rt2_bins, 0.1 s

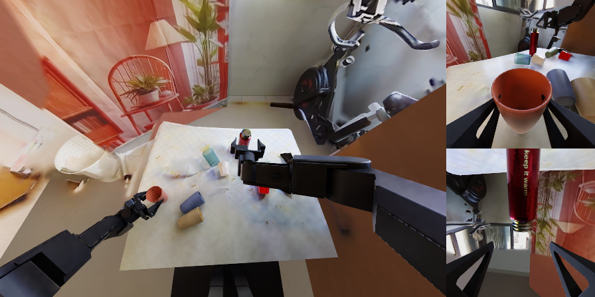R 576 -89 214, 98 -10 -18, 10 99 -1, 98. L 354 327 89, 71 -69 -15, -70 -71 -1, 64. Base. Camera 217 24 760, 50 0 -87, 0 -100 0

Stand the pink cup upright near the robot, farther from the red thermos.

0 125 131 129 132 134 127 0 129 127 125 127 127 128 197 128 128 128
